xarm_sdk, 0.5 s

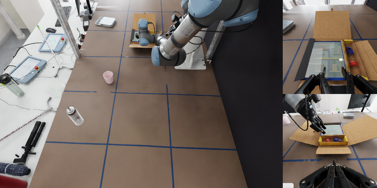R 172 -274 55, 67 -1 -74, -2 -100 0, 0. L 402 -221 41, -1 -54 -84, -100 2 0, 60. Camera 372 1111 1020, 2 -57 -82, -100 -3 -1
right.set_servo_cartesian([171.9, -274.1, 55.5, 179.9, -42.1, -0.8])
right.set_gripper_position(0)
left.set_servo_cartesian([401.9, -221.0, 40.8, -179.8, -32.5, -91.3])
left.set_gripper_position(585)

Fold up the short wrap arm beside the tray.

right.set_servo_cartesian([179.8, -274.5, 33.3, 179.8, -42.1, -0.7])
left.set_servo_cartesian([399.0, -220.3, 37.9, -180.0, -32.1, -91.3])
left.set_gripper_position(579)
